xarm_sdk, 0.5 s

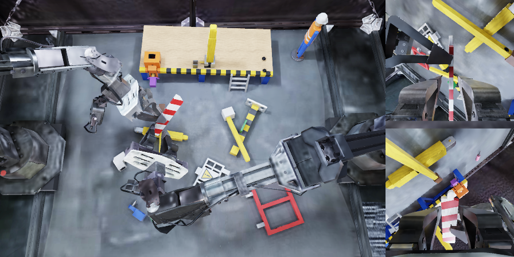R 39 99 115, 90 8 -43, 22 78 59, 25. L 68 89 137, -35 -59 -73, 78 25 -58, 21. Camera -177 20 787, 31 -1 -95, -3 -100 0
right.set_servo_cartesian([38.6, 98.9, 115.3, 126.0, 43.1, 121.3])
right.set_gripper_position(340)
left.set_servo_cartesian([67.9, 89.4, 137.0, -141.4, 21.8, 124.3])
left.set_gripper_position(281)

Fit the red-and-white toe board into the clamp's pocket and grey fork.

right.set_servo_cartesian([38.6, 98.9, 115.2, 126.0, 43.1, 121.3])
right.set_gripper_position(0)
left.set_servo_cartesian([66.2, 88.9, 130.7, -141.6, 21.4, 123.5])
left.set_gripper_position(295)
